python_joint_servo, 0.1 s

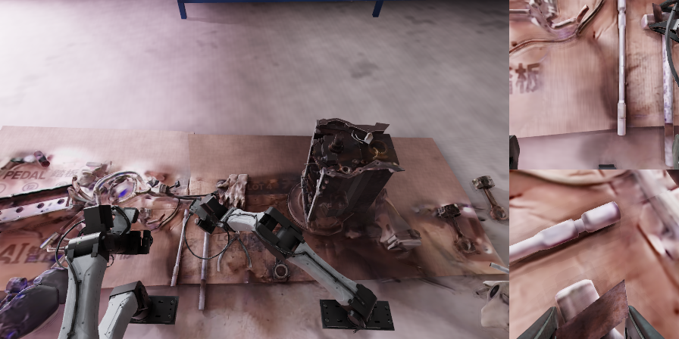R joints 54 165 120 -2 -8 -10, 359 217 50, 27 63 -73, 92 -39 1, 44. L joints 16 45 40 -62 7 15, 178 359 295, 42 0 -91, 0 -100 0, 98. Camera -131 -46 1134, 57 3 -82, 3 -100 -2
right.servo_j([0.951, 2.878, 2.089, -0.035, -0.144, -0.168])
right.gripper.move(0.044)
left.servo_j([0.280, 0.780, 0.702, -1.075, 0.121, 0.256])
left.gripper.move(0.098)

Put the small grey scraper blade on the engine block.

right.servo_j([0.948, 2.807, 2.044, -0.061, -0.151, -0.164])
right.gripper.move(0.038)
